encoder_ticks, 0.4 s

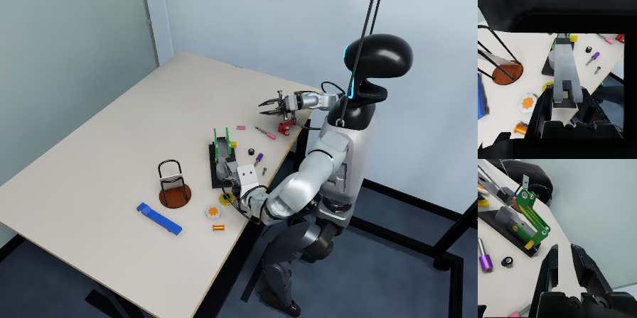R joints 0 -56 10 -38 0 4 10, 283 -75 173, 74 67 -6, 47 -45 76, 20. L joints -19 111 -75 -28 -62 -36 -3, 207 193 94, 67 -53 -52, -64 -77 -4, 34. Camera -94 711 843, 35 -59 -73, -86 -52 1
2050,1410,2164,1618,2046,2093,2166,20,1830,3306,1194,1735,1344,1638,2011,34

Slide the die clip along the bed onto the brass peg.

2062,1384,2102,1684,2255,2058,2284,20,1782,3257,1249,1729,1281,1790,2003,0
